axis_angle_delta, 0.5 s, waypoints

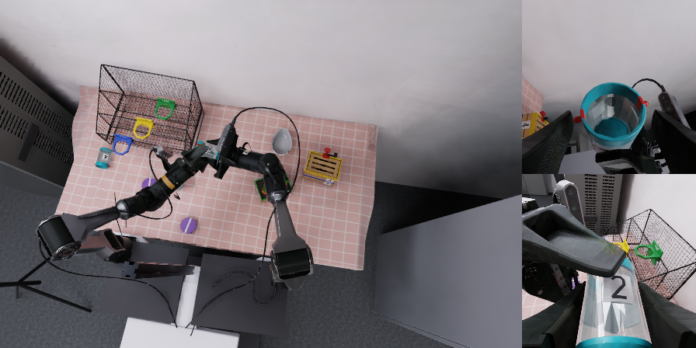R 314 -5 327, 23 89 -38, 97 -20 11, 48. L 311 -2 327, 72 -67 16, -17 6 98, 77. Camera -6 -209 1212, 29 4 -96, 14 -99 1

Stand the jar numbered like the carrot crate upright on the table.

right position: 0.0 0.0 0.0; gripper: 0.2
left gripper: 0.3
